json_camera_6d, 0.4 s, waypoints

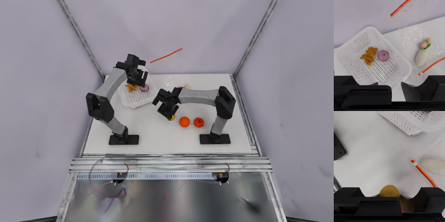R 31 37 975, -22 38 90, 51 -74 44, 54. L -189 -170 988, 17 3 98, 95 26 -17, 70. Camera 955, -2 -51 -86
{"right": {"position": [0.031, 0.037, 0.975], "rotation": [-0.834, -0.551, 0.033, 0.507, -0.741, 0.440], "gripper": 0.054}, "left": {"position": [-0.189, -0.170, 0.988], "rotation": [0.261, -0.965, -0.021, 0.950, 0.260, -0.175], "gripper": 0.070}}

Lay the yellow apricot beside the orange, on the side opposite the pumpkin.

{"right": {"position": [0.030, 0.074, 1.009], "rotation": [-0.797, -0.604, 0.007, 0.551, -0.721, 0.421], "gripper": 0.030}, "left": {"position": [-0.069, -0.161, 1.023], "rotation": [0.515, -0.854, 0.077, 0.832, 0.476, -0.284], "gripper": 0.070}}
